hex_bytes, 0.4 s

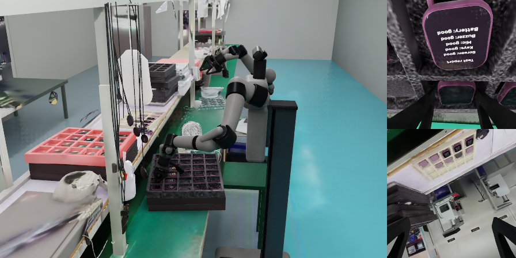R 63 406 2052, -78 62 10, -41 -39 -82, 89. L -177 861 1631, -32 95 -1, 3 0 -100, 46. Camera 968, 0 34 94, 100 0 0

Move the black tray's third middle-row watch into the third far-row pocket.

8008008008008008000237E08077B37FF7FF800850
